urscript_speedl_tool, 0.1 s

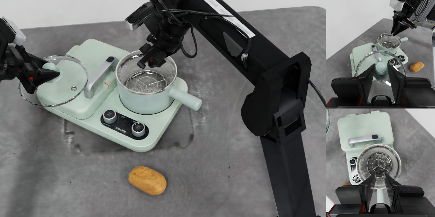R -19 580 596, -30 93 23, 61 0 79, 21. L -246 535 523, 66 58 48, 60 -2 -80, 30. Camera 763, 0 79 61, 100 0 0

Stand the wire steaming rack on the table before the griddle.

speedl(in_tool([0.037, -0.001, 0.122, 0.00, -0.09, 0.05]), a=5) # right
rq_move(195) # right
speedl(in_tool([0.000, 0.000, 0.000, 0.00, 0.00, 0.00]), a=5) # left
rq_move(255) # left
